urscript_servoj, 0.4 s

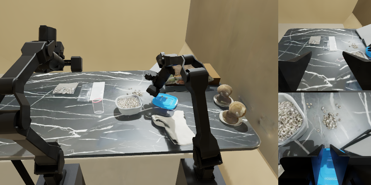R joints 10 126 101 -48 -20 -49, 469 -129 52, 20 38 -90, 89 -46 0, 18. L joints -1 70 73 -44 -1 0, 350 276 278, 75 1 -66, 0 -100 -1, 86. Camera -415 -13 675, 82 -4 -57, -5 -100 0
servoj([0.1802, 2.2068, 1.7632, -0.8412, -0.3415, -0.8635]) # right
rq_move(201) # right
servoj([-0.0092, 1.2158, 1.2739, -0.7747, -0.0110, 0.0051]) # left
rq_move(0) # left

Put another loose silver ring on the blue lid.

servoj([0.2937, 2.4374, 2.1365, -1.1032, -0.3641, -1.1354]) # right
rq_move(197) # right
